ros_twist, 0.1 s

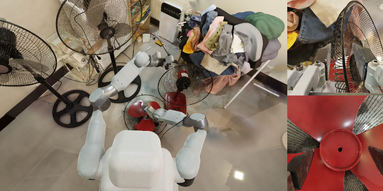R 488 -38 77, 29 38 -88, 82 -58 2, 79. L 680 -252 629, 22 -89 -39, -97 -15 -21, 31. Camera -2 -15 1505, 44 0 -90, 4 -100 1

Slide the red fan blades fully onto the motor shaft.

right_twist: {linear: {x: 0.006, y: 0.004, z: -0.017}, angular: {x: 0.00, y: 0.00, z: 0.00}}
right_gripper: {position: 0.080}
left_twist: {linear: {x: 0.008, y: -0.015, z: -0.006}, angular: {x: 0.00, y: 0.00, z: 0.00}}
left_gripper: {position: 0.031}
